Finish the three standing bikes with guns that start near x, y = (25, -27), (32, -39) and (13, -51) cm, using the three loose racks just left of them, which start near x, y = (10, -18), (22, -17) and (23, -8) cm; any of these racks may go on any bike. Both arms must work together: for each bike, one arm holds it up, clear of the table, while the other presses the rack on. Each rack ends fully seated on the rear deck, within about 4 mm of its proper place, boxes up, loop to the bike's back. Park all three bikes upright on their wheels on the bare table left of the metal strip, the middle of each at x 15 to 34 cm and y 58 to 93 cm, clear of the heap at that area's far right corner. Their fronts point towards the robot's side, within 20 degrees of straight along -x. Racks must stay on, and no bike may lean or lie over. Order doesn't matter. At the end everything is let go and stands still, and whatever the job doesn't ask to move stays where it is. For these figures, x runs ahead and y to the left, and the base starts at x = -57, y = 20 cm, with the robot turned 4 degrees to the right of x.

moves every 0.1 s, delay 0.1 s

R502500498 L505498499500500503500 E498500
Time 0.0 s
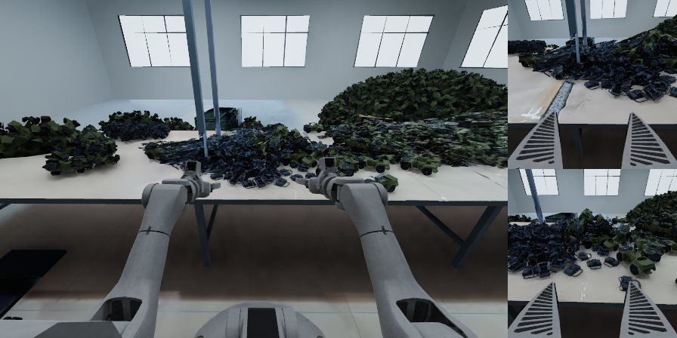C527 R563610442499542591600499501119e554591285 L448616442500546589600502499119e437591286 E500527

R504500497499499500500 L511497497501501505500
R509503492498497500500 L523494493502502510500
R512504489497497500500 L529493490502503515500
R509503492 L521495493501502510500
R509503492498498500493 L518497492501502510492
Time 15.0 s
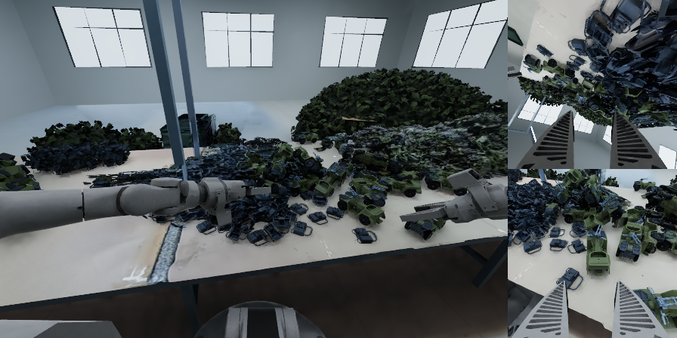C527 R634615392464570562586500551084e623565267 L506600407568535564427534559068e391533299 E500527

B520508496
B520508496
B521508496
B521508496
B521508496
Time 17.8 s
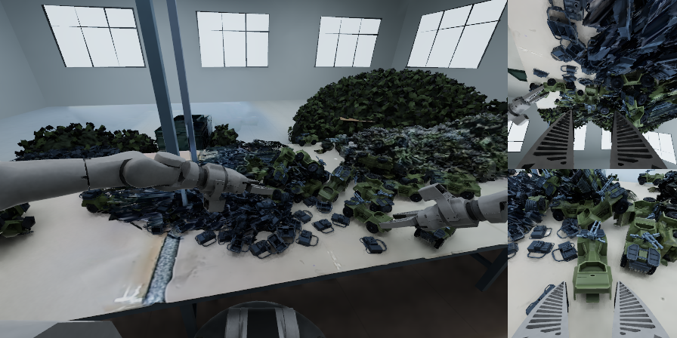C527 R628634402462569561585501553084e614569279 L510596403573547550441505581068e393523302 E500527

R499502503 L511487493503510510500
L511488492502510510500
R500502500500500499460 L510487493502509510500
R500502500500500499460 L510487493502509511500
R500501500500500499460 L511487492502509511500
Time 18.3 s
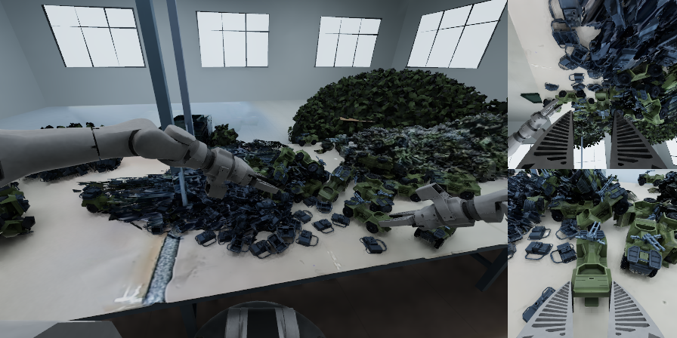C527 R627634403462569561585500553065e614569280 L514591398571559540456493589068e397515306 E500527

R501500499500500500460 L511487492502509511500
R501487499499500500460 L511488491502509511500
R501474499 L511488491502508510500
R498463501501500500490e515486490 L510489491501507509500
R494461499502499500490e516485488 L508492492501507509500
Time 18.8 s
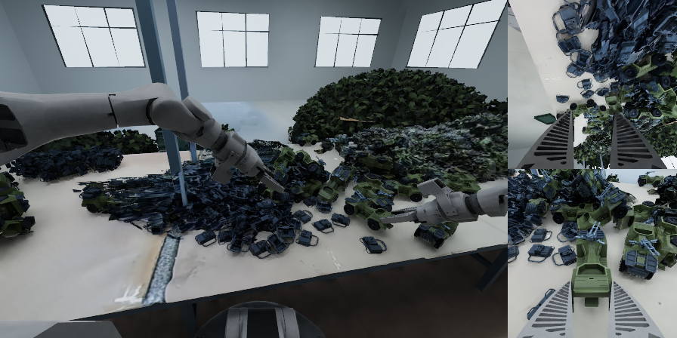C527 R627626404462569561585500553065e616567278 L519586393564570531471485594068e404506311 E500527

R495466497501498499490 L507493494501506508500
R485471496502496500490 L507493494501505507500
R474474494503494501490 L507493493501506508500
R472480492503493501490 L506494493501506507500
R469489491503492500490 L506494494501505507500
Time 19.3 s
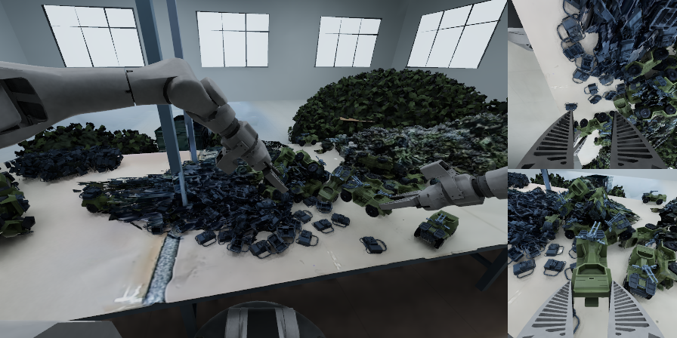C527 R619611402457566561581497559065e621563272 L522583389557578526483480597068e411499314 E500527

R464493490504492500490 L505496494501505508500
R461494490504492499490 L506495493501505508500
R475499492502494499490 L504496496501503504500
R475501492502494499490 L504497496501503504500
R469500491503493499490 L503499494500505506500
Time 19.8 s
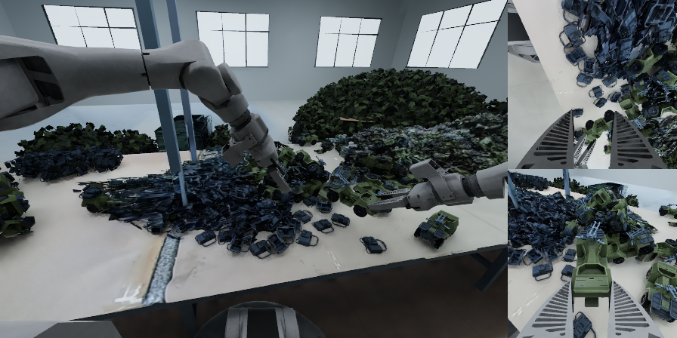C527 R605609398452564560573492567065e622564266 L524582386551583523491478597068e418493316 E500527

R461501488504492498490 L505497492501506508500
R473501491502495499490 L504496496501503505500
R473503489501495499490 L503497496501503505500
R468502489502494498490 L502500494501504506500
R462504486502493498490 L504499492501505507500
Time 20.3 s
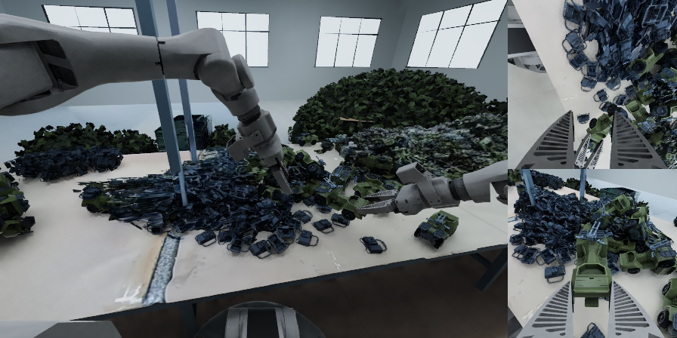C527 R590609393448563557565487574065e622566262 L525582383543588520501477597068e424488317 E500527

R475503490502495499490 L503499495501503505500
R476502489502495498490 L502500496501503505500
R470501488502494497490 L500502495501504507500
R464503484502493497490 L502502493502505508500
R478503489501496498490 L502500495502503505500
